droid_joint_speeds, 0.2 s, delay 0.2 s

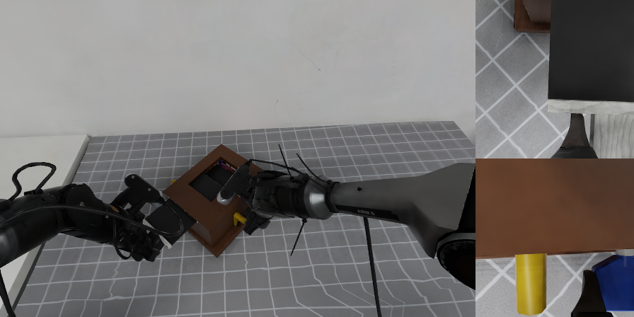R joints 51 117 -74 -35 38 25, 334 -6 54, 42 0 -91, 71 -62 33, 39. L joints -8 80 -34 -16 36 41, 241 231 98, 22 -20 -95, -65 -76 1, 45. Camera 11 38 597, 66 2 -75, 0 -100 -3

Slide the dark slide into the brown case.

[0.00, 0.00, 0.00, 0.00, 0.00, 0.00, 1.00, -0.07, 0.08, -0.07, 0.02, -0.02, -0.08, 0.54]
